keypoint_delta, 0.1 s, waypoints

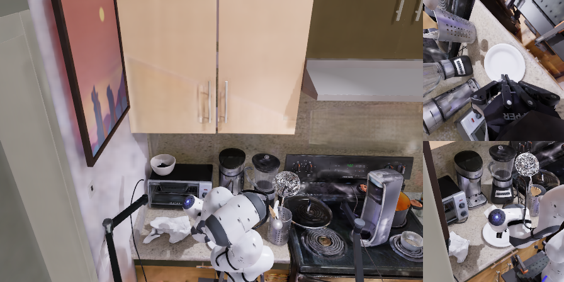R 34 1249 1271, 41 83 37, -63 55 -55, 0. Camera 1397, 0 49 87, 100 0 0

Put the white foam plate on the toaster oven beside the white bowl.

R491518502498502501492506495
